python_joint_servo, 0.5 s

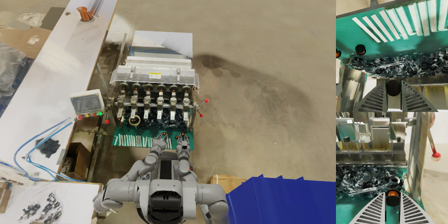R joints -111 -16 -25 -124 13 -19 -33, 513 -124 122, 94 -2 -34, -3 -100 0, 26. L joints 94 32 36 -130 144 -33 -38, 512 25 124, 86 -24 -45, 28 96 1, 26. Camera -165 3 1469, 55 0 -83, 3 -100 2
right.servo_j([-1.944, -0.285, -0.431, -2.160, 0.225, -0.332, -0.576])
right.gripper.move(0.026)
left.servo_j([1.644, 0.567, 0.629, -2.271, 2.520, -0.584, -0.663])
left.gripper.move(0.026)

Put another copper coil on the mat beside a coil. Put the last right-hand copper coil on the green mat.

right.servo_j([-1.959, -0.314, -0.378, -1.848, 0.252, -0.023, -0.468])
right.gripper.move(0.011)
left.servo_j([1.537, 0.460, 0.841, -1.895, 2.683, -0.343, -0.492])
left.gripper.move(0.011)
